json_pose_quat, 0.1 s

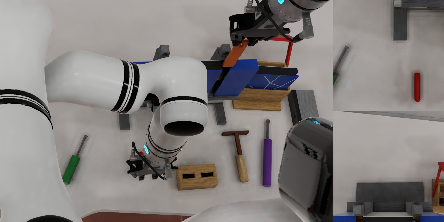R 352 -52 308, 23 1 -97, 4 -100 -1, 19. L 208 72 58, 0 0 -100, 4 -100 0, 18. Camera -2 201 860, 38 -20 -90, -8 -98 18
{"right": {"position": [0.352, -0.052, 0.308], "rotation": [0.005, -0.993, -0.019, -0.114], "gripper": 0.019}, "left": {"position": [0.208, 0.072, 0.058], "rotation": [0.000, -1.000, -0.022, 0.000], "gripper": 0.018}}

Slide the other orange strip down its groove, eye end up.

{"right": {"position": [0.354, -0.053, 0.302], "rotation": [0.004, -0.993, -0.020, -0.114], "gripper": 0.000}, "left": {"rotation": [0.000, -1.000, -0.023, 0.000]}}
